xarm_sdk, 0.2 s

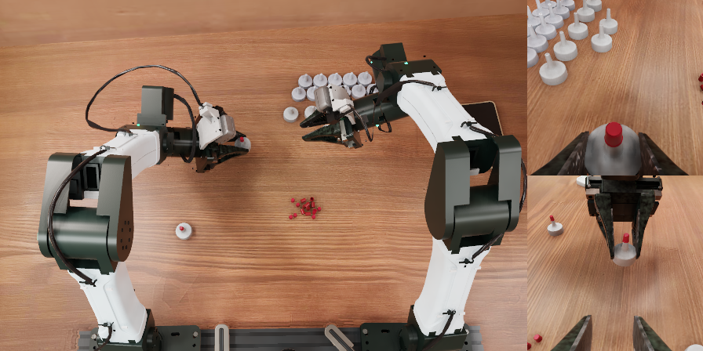R 382 -59 129, -11 91 -41, 99 11 -2, 27. L 380 73 73, 13 -89 -44, -99 -16 4, 31. Camera 27 9 911, 32 2 -95, -1 -100 -3
right.set_servo_cartesian([382.1, -58.5, 128.8, -177.2, -65.7, 93.6])
right.set_gripper_position(253)
left.set_servo_cartesian([380.4, 72.6, 73.0, 174.9, -63.8, -76.1])
left.set_gripper_position(292)

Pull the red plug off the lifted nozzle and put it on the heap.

right.set_servo_cartesian([382.2, -58.5, 129.1, -177.4, -65.7, 93.8])
right.set_gripper_position(244)
left.set_servo_cartesian([378.0, 36.9, 93.2, 176.8, -62.6, -78.4])
left.set_gripper_position(185)
